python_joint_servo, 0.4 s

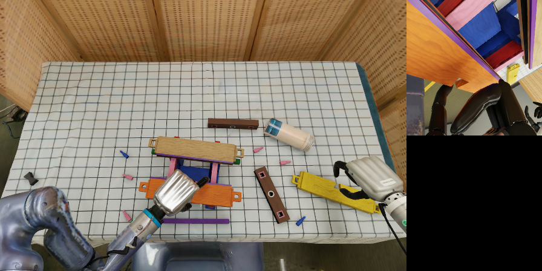R joints 20 -37 3 -102 -93 51 12, 330 -394 202, -9 49 -87, 98 20 1, 30, tips -22 99 110, -40 125 135, -40 85 90, -52 87 72, -66 87 59. L joints -73 -102 19 -110 52 100 38, 306 -6 152, -9 -60 -79, 74 -57 35, 78, tips 21 83 126, 38 147 139, 33 85 81, 45 87 64, 61 89 53. Camera 204 -32 850, 37 1 -93, 1 -100 -1
right.servo_j([0.344, -0.637, 0.048, -1.782, -1.621, 0.882, 0.202])
right.gripper.move(0.030)
right.move_thumb(-0.022, 0.099, 0.110)
right.move_index(-0.040, 0.125, 0.135)
right.move_middle(-0.040, 0.085, 0.090)
right.move_ring(-0.052, 0.087, 0.072)
right.move_little(-0.066, 0.087, 0.059)
left.servo_j([-1.282, -1.787, 0.337, -1.924, 0.903, 1.746, 0.661])
left.gripper.move(0.078)
left.move_thumb(0.021, 0.083, 0.126)
left.move_index(0.038, 0.147, 0.139)
left.move_middle(0.033, 0.085, 0.081)
left.move_ring(0.045, 0.087, 0.064)
left.move_little(0.061, 0.089, 0.053)

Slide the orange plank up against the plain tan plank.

right.gripper.move(0.034)
right.move_thumb(-0.022, 0.099, 0.109)
left.servo_j([-1.332, -1.718, 0.293, -1.833, 0.852, 1.621, 0.549])
left.gripper.move(0.085)
